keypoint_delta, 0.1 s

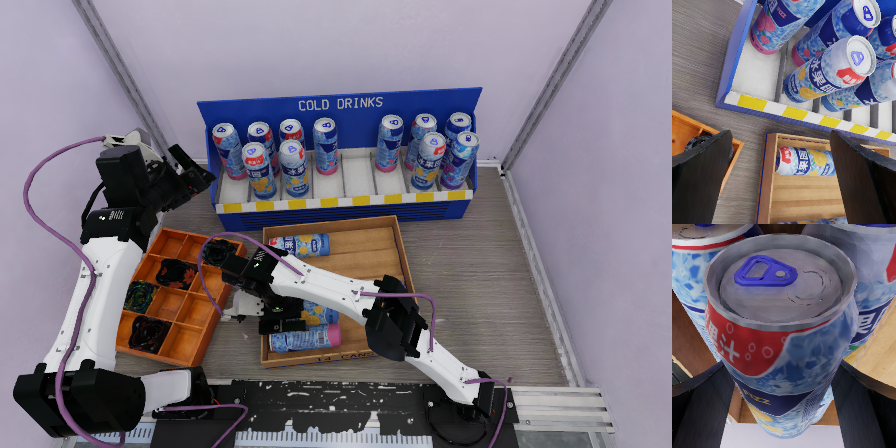R -94 800 277, 5 100 -1, -11 2 99, 71. L -324 574 497, 3 44 90, 87 -45 19, 79. Camera 892, -1 83 56, 100 2 0

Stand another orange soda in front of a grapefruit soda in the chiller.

R497503501496500538505500458 L500500500504498501496502499
